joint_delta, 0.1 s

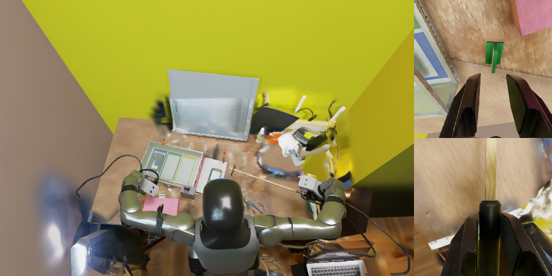R joints 29 -98 -7 19 37 -12 65, 160 -373 111, 10 23 -97, 90 -44 -1, 18. L joints -73 92 -92 22 11 -28 -47, 239 363 59, 8 15 -98, -89 45 0, 26. Camera -143 41 1156, 50 1 -87, -3 -100 -2

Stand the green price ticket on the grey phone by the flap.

R500500500500500500500482 L506494498508503499507499
